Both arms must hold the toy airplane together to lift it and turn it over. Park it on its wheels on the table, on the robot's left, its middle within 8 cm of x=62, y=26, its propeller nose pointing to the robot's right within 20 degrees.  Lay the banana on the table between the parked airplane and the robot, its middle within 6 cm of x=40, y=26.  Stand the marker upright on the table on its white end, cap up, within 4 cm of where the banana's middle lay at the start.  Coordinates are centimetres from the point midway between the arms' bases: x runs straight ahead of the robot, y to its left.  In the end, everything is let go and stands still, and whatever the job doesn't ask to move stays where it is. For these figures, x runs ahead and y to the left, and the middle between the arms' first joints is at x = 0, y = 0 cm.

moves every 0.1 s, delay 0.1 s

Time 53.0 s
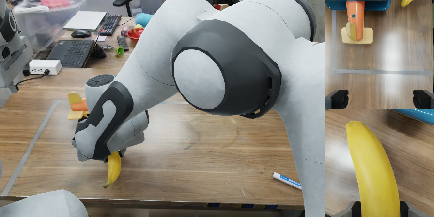C540 R456671389499600500591501540035e522544328 L386625429503600499497499400076e424528326

R473525510
R475523510
R477521509
R481520508
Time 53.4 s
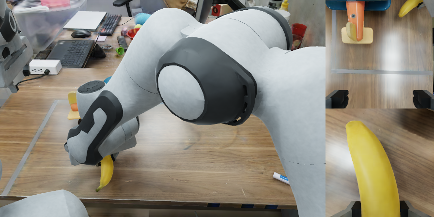C540 R451675390499600499591501540035e518549330 L386625429503600499497499400076e424528326

R485519508
R488518508
R489517508
R489516508
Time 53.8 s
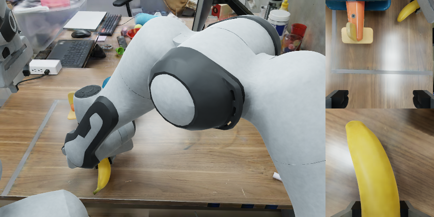C540 R449679390500600499591500540035e516552331 L386625429503600499497499400076e424528326

R489516507
R490515507
R490513507
R491510507
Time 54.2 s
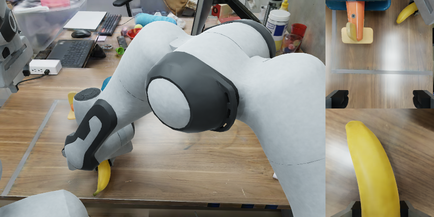C540 R449682390500600499591500540035e515554332 L386625429503600499497499400076e424528326

R491508507
R491507507
R491507507
R492507506
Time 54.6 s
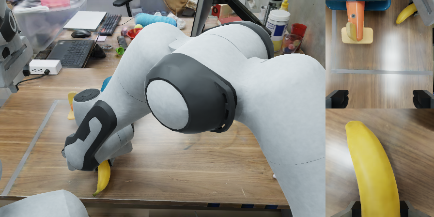C540 R448682391501600500592499540035e514555333 L386625429503600499497499400076e424528326

R494506504
R497504502
R499502502
hold
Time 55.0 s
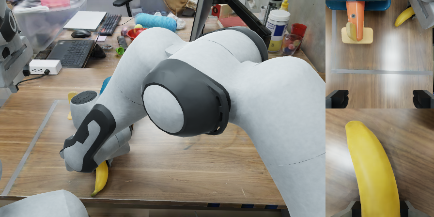C540 R446684392501600500592499540035e514557334 L386625429503600499497499400076e424528326

R501498501
R501498500
R501498499
R501498498
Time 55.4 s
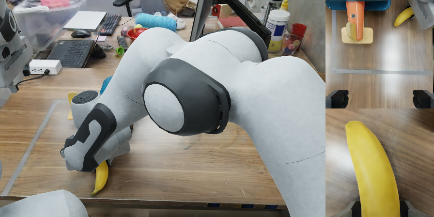C540 R446684392500600500592500539035e514558334 L386625429503600499497499400076e424528326

R501498498
R501498498
R502498499
R502498499
R502498499
R502498499
R502498499
R502498499
R502499499
R502499499
R502500499
R502500499
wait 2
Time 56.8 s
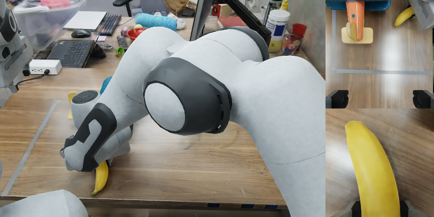C540 R446684392500600500592500539035e514557334 L386625429503600499497499400076e424528326

hold
R500500501500499500525
R500500501500499500525
R500500501500499500524
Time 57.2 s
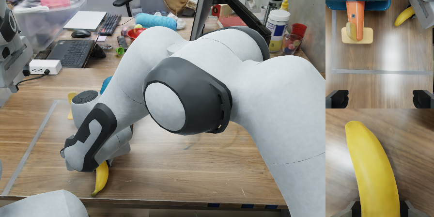C540 R446684392500600500592500539054e514557334 L386625429503600499497499400076e424528326

R500500501500499500505
hold
hold
hold
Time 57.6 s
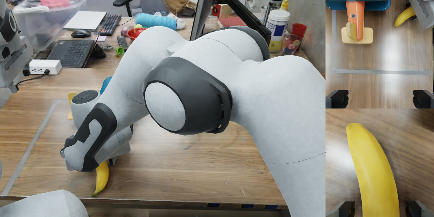C540 R446684392500600500592500540058e514557334 L386625429503600499497499400076e424528326

hold
hold
R500493500
R501486500
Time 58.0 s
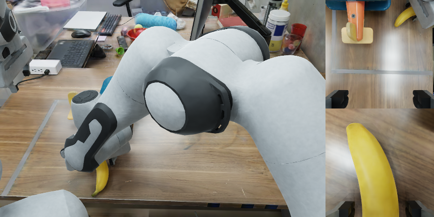C540 R447684392500600500592500540058e514557334 L386625429503600499497499400076e424528326

R507474500
R515465499
R526461498
R534460497
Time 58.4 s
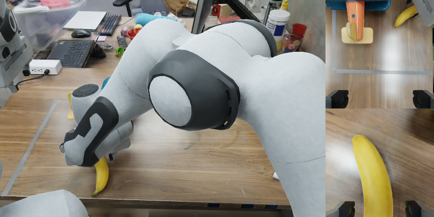C540 R447678393499600502591500540058e517553333 L386625429503600499497499400076e424528326

R541467496497504499500
R546473496496508500500
R548480495495514502500
R549485495494519504500
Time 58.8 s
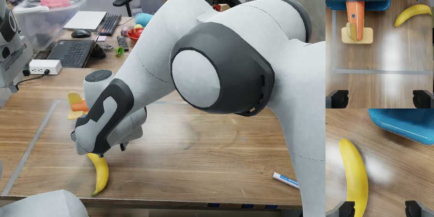C540 R459668394500600501593500537058e524544330 L386625429503600499497499400076e424528326

R547488495494522505500
R546489496494524506500
R545490496495526506500
R544491497495527506500
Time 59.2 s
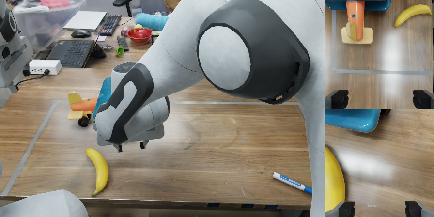C540 R476664395495600496599506516058e533537328 L386625429503600499497499400076e424528326

R544492497495527506500
R543492497495528507500
R543493497495528507500
R543493497495528506500
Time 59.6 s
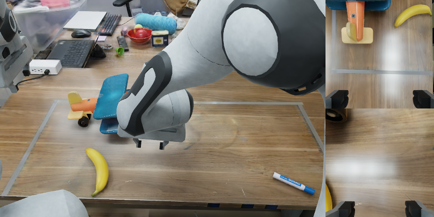C540 R489663395489599494599511494058e539533326 L386625429503600499497499400076e424528326

R542494497495527506500
R542494498495527506500
R541494498495527506500
R542494498495527506500
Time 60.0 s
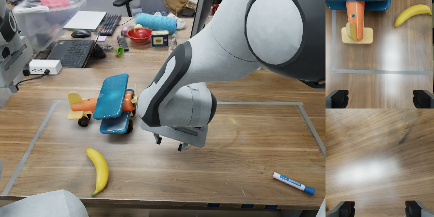C540 R505662395482598493593515465058e546529324 L386625429503600499497499400076e424528326

R542495498496526507500
R542495498496526507500
R543495498496526506500
R543496498496525506500
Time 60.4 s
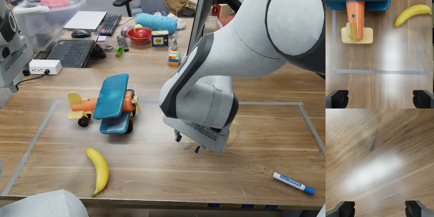C540 R519662394475597494580517442058e552527322 L386625429503600499497499400076e424528326

R543496498496525506500
R543496498496525507500
R543496497496525507500
R543496497496524507500
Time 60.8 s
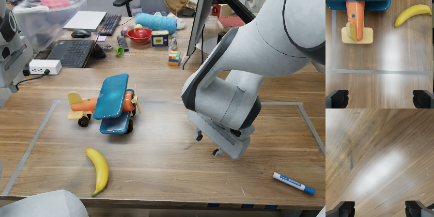C540 R534662394470595498562518423058e556526320 L386625429503600499497499400076e424528326

R542496496495524507500
R541496495495524508500
R540496495495525508500
R540496494495525509500
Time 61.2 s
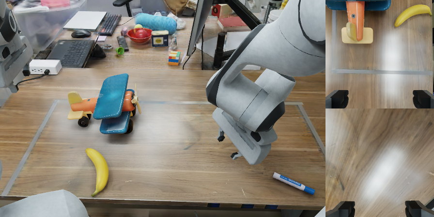C540 R549662392466594502541517410058e561525319 L386625429503600499497500400076e424528326

R539496493495525509500
R539496493495525509500
R538496493496526509500
R538496492496526509500
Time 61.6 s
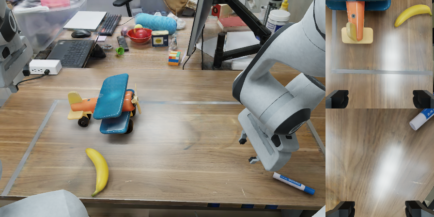C540 R564663389462592507518515403058e565524318 L386625429503600499497500400076e424528326

R537497491496527509500
R537497491495527509500
R537497490495527509500
R537497490495527509500
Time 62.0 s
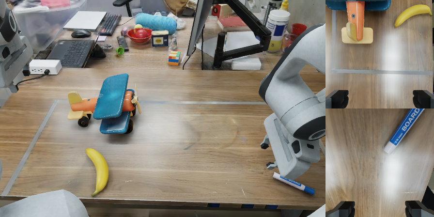C540 R576664385460591512497512401058e568524317 L386625429503600499497500400076e424528326

R537497489496528509500
R537498488496528509500
R536498487496527509500
R532499488497526508500
